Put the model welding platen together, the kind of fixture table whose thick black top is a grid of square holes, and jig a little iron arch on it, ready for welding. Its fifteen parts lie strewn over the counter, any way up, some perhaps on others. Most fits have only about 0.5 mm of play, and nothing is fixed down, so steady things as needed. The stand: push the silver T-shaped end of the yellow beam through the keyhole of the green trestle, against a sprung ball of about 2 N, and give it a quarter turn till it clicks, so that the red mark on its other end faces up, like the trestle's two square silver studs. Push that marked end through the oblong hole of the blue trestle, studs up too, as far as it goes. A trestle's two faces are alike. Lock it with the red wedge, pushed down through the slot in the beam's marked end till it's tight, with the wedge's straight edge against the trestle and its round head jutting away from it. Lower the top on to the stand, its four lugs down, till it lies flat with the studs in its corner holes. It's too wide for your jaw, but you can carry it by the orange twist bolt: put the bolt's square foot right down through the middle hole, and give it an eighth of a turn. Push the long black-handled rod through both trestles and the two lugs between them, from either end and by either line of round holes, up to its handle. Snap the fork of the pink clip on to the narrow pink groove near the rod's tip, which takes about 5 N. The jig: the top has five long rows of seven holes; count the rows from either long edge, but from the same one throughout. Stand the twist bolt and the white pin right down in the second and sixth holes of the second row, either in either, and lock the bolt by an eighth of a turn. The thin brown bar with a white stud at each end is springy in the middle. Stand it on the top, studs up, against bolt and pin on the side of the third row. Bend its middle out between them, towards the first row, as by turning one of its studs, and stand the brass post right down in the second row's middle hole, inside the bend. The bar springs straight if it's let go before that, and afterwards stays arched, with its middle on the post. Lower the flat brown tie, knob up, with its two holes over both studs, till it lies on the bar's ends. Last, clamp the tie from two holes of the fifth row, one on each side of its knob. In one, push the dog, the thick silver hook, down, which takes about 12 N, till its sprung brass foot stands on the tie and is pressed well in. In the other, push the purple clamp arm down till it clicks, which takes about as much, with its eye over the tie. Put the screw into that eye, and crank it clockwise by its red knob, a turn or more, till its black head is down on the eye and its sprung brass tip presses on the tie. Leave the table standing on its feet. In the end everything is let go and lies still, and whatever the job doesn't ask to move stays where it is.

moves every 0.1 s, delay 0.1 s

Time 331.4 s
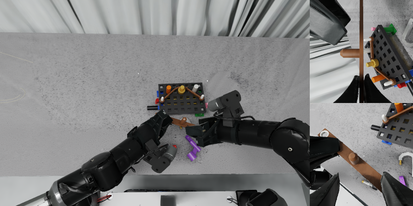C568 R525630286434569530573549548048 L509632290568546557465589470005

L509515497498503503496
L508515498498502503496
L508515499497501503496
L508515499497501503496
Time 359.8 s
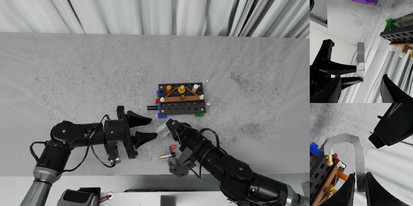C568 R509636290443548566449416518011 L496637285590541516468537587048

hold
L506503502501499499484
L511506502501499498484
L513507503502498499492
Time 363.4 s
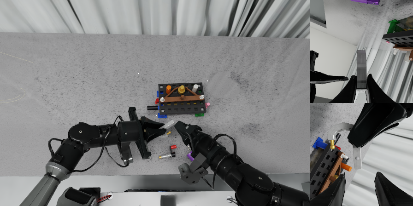C568 R518632286446550567453415526040 L504642285589542516469533589011

R539509510483516504516 L506513487511514514490
R536511507482515505520 L505515488512516515490
R534512504481515506513 L504516489512516516490
R530516500481514508509 L502517489513516516490
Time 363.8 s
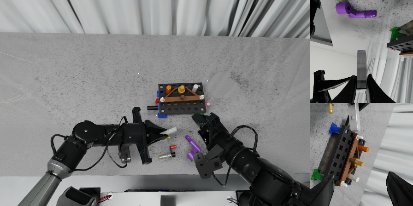C568 R531634289455560567466420549067 L506645282584554509480517596011

R527519498482514510500 L501517490513516516490
R524522495482513511500 L500516493514516515490
R522525494482513512500 L499515495514515515490
R519525493482513513500 L497514497515515515490
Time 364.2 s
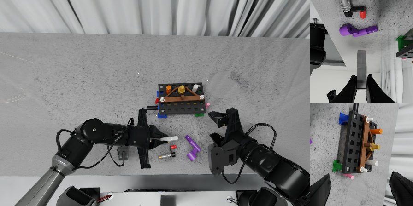C568 R541638289459566563486427567070 L506650279576565503496501600011

R515523492483513514500 L496514499515515515490
R512521492484513516500 L495513502516515515490
R510519492485513517500 L495513503517514516490
R508516493486513518500 L494512506517514515490
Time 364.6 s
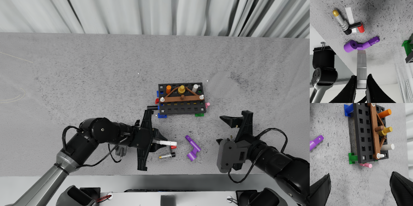C568 R548643287460569561508436577070 L504653278565576501514487598011

R505514493487513520500 L494511508518514515490
R503511494488513521500 L493509511519514515490
R501510495489513522500 L493508513519514515490
R499507497490514523500 L493506515520514515490
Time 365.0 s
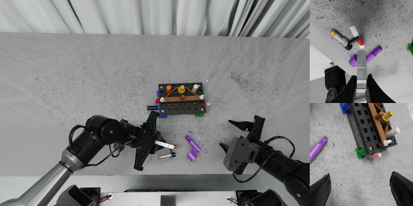C568 R553645285457567561531447579070 L503655279553584503532476592011

R499505499491514523500 L493505517520514515490
R498502501492514524500 L493502519521514515490
R498500503493514525500 L493501521522515514490
R498499504495514526500 L494498524523515514490
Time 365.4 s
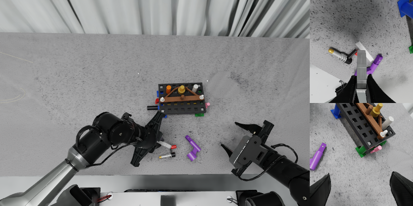C568 R556646284455561566553459574070 L501657281542590510549468581011

R498497505496514526500 L494497525524515514490
R498495506497514527500 L495494527524514514490
R499494508498514527500 L495491529525514514490
R500492509500513526500 L496488531525514514490
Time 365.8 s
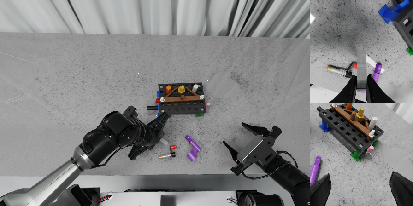C568 R558644285456551574572472563070 L500656286532593520565463566011

R501491510501513525500 L497485532526515514490
R499492509500509521500 L498483533527515514490
R498493508500507518500 L499480533528515514490
R496495506499504514500 L501477534528514514490
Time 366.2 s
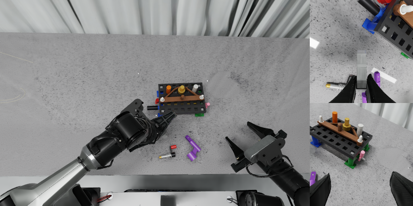C568 R561642286458542581583480553070 L501653291524592532578462549011

R494497505499501512500 L501474535529514514490
R493498505498501511500 L503475536528514515490
R493499505498500511500 L504476537528514516490
R492499504497500511500 L506481537526513518490
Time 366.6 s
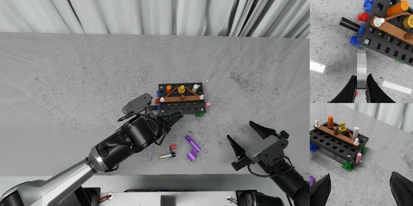C568 R561642287459540582584481551070 L502650297517587546588466532011

R493500504497500510500 L507484537526512520490
R492499503497499509500 L509484536526511521490
R494498503498499508500 L511483536526512522490
R496498503499500506500 L512480535526512521490
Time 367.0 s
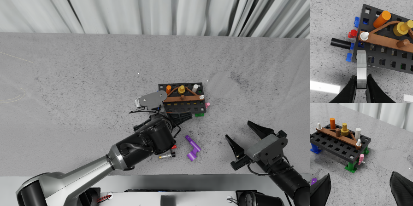C568 R560642287457539581585487551070 L506651303505582557596481519011

R497499501500499503500 L513478534527511520490
R498500499 L508476528523509514490
L506478525521508511490
L505480522519507508490
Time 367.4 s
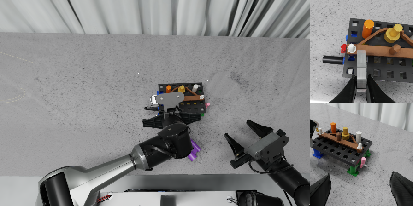C568 R559641288456537582585489551070 L510653307497575566599494510011

L504479521518507507490
L502481519516506505490
L501482517515506504490
L501484517514506503490
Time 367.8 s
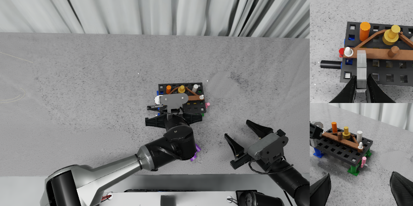C568 R559641288455538581585489552070 L511655308495573568599498510011

L501485516514506503490
L501483516514506502490
L501482516514507502490
L502481516514507502490
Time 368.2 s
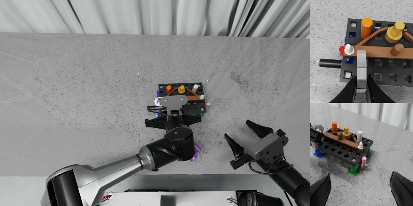C568 R559641288455538581585489552070 L511657308495573568599498510011

L502479516514507503490
L501477516514507503490
L501476516514507503490
L502477516513507503490
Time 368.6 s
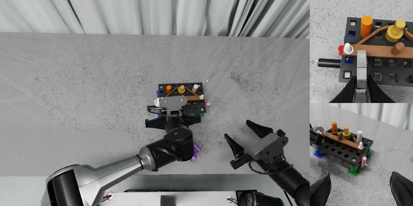C568 R559641288455538581585489552070 L511658308495573569599498510011

L502476516513507503490
L502476516514507503490
L501477515513506503490
L499478515511505502490
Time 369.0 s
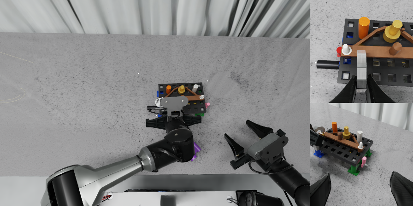C568 R559641288455538581585489552070 L512657308496571571600498507011

L498480514510503502490
L497484513508502502490
L496489510506501502490
L497495505503500501490
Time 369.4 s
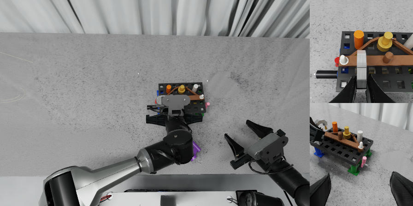C568 R559641288455538581585489552070 L512653311498565576600499503011

hold
hold
L500502499
L500502499
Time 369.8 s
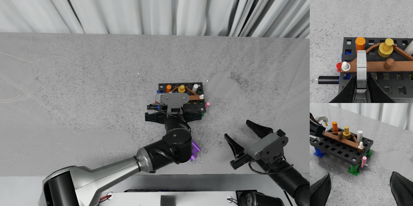C568 R559641288455538581585489552070 L512652312498564577600499503011

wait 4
L500504499
L500507499
L500509499
L501509500
L502509501
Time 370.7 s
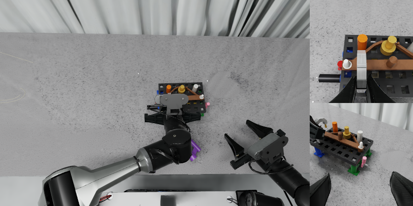C568 R559641288455538581585489552070 L511654312498564577600499504011

L502507501
L502507501
L502505501
L501504500
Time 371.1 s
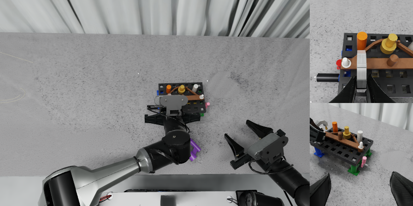C568 R559641288455538581585489552070 L511655312498564577600498504011

L501504500
L501503500
L502503500
L501502500
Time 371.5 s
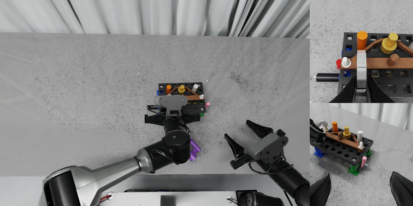C568 R559641288455538581585489552070 L511656312498564577600498504011

L501502500
hold
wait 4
L500505500
L500509500
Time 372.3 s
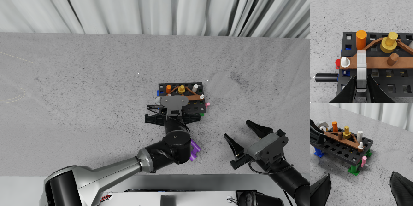C568 R559641288455538581585489552070 L511657312498564577600499504011

L500514500499501501490
L500517500
L498520498498499501490
L497525495496498502490
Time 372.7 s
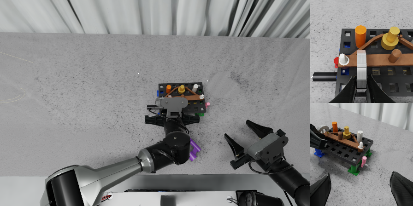C568 R559641288455538581585489552070 L512660312498563577600499503011

L496532492493497503490
L494538489490497505490
L493544487488497506490
L491549484487496506490
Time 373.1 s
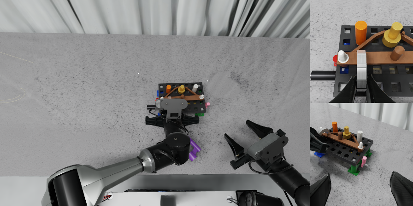C568 R559641288455538581585489552070 L511662312498563577600500503011

L490555482485496507490
L489560480484495508490
L488562479483495508490
L488563479483495509490
L488561479483495508490
L488559479484495508490
L487559479484495508490
L487559479484495508490
L490545484487496506490
L492532488491497504490
L495521493494498502490
L497510497497499501490
L499504499499500500490
L500499501500500499490
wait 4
R496505501493498501500 L499501501500500499514
R492510502487497502500 L499501501500500499513
R489515504480496502500 L500495493499500500510
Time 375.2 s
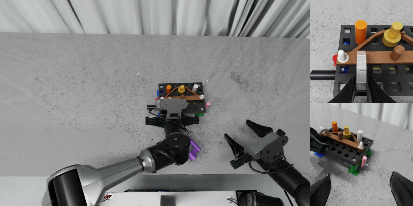C568 R558642288453541578584493554070 L512662312499564577600499502022

R488519504477495500500 L499486485
R489521505476496498495 L492483481498499502500
R489523504476496496495 L487480479497499503500
R489524504476497494495 L473488485492499506500
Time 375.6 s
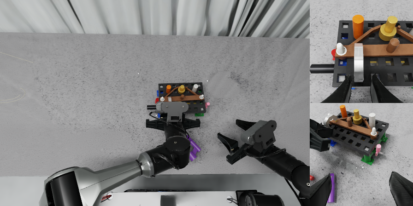C568 R553648289448560562581510558066 L511660307500565576600499501023

R489524504477498492500 L462498490488500509500
R494517502485499493500 L468502494489500508500
R494516502487500492500 L464507494487501508507
R493518502487500490500 L461510492485502507507
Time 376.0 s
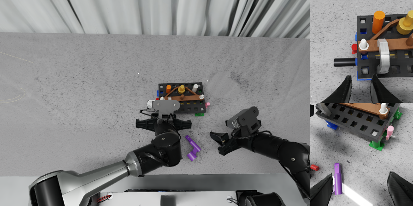C568 R550656291451575545581520556064 L502659306496573568600506500026

R493515503489499490500 L464510492486503506500
R488517499490497488500 L463512489484505505500
R482517496490494487500 L462513485482507504500
R485513495493494488500 L471511485484506503500
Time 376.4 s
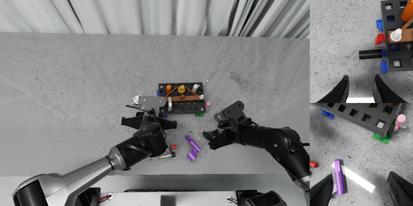C568 R544662291457585530581521555064 L489661304494582556599511495029

R482512490496492489500 L474511483484508500508
R478511486498490488500 L475511480483508498508
R480508487499490490500 L479510481485508497500
R487505490501492491500 L483509478486511494505
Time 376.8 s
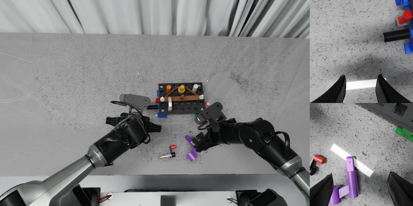C568 R534667287463591518577519561064 L479663300497590544598510485037

R492502492502494493500 L484509474485512490505
R498499496504496494500 L487507472486515486507
R503496499505497496500 L493504472489517483505
R507495501505498497500 L501500475494517481506
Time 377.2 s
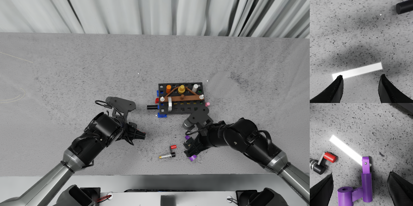C568 R531669285466593514576518563064 L470664293511594531596499471045

R508495502505498497500 L507496478497517479500
R508495502505498497500 L512492484502516478506
R508494502505498497500 L516489488505515477505
R506494501504498498500 L518486493509513477506
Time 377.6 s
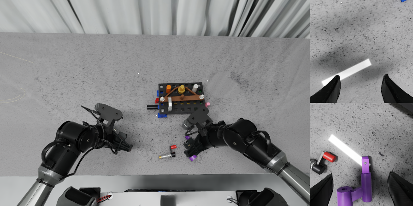C568 R531669285468593515575516564064 L467662286531591528587484454052

R504495500503499499500 L520483497512511477500
R502496501 L520480501515510478505
R501498501 L520477506517508479500
L519474510519507481505
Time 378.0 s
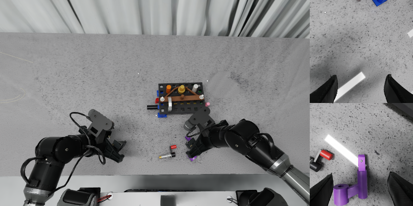C568 R532668285468593517575513565064 L468659283548580535578479440059

L518473512521505481500
L515471514522504483505
L514469516523503483500
L512468518522501485505
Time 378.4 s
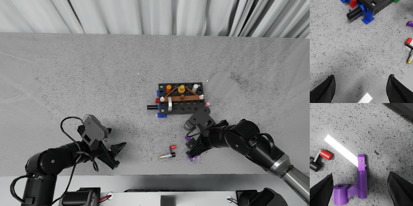C568 R532668285468593517575513565064 L468653283558566548571488431064

L511469518520500486500
L509472517517499486500
L508474516514499486500
L508475516512498487500
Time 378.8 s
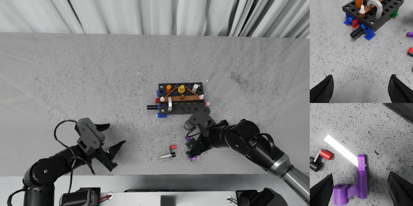C568 R532668285468593517575513565064 L468649285560554559570500428067

L509475515511499487500
L508476514511499487500
L507476514510498487500
L507477514509498487500
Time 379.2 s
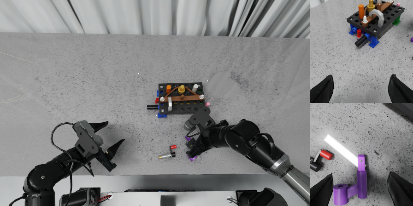C568 R532668285468593517575513565064 L467646286560548564569510428067

L508479513506498486500
L507481513504498486500
L507482513502498486500
L508482513502499486500
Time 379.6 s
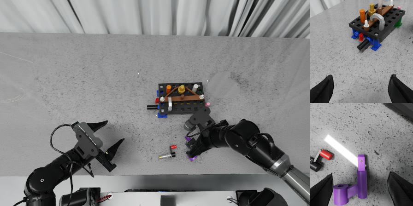C568 R532668285468593517575513565064 L467646286560546566569512429067

L508482513502499486500
L508482512502499486500
L508483511501499487500
L507485509501499489500
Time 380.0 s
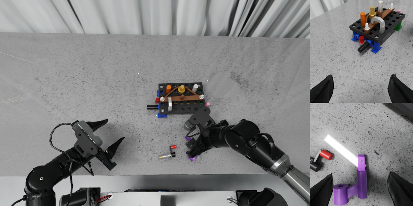C568 R532668285468593517575513565064 L468645287562543566569509429067

L505486507502499491500
L505487504502499493500
L504490502502500495500
L503494501501500497500
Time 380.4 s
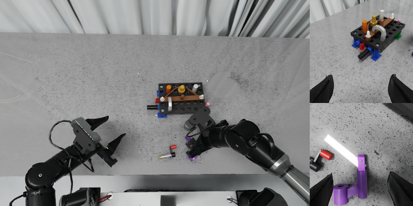C568 R532668285468593517575513565064 L469642289563538567571505430067

L502497500
hold
hold
hold
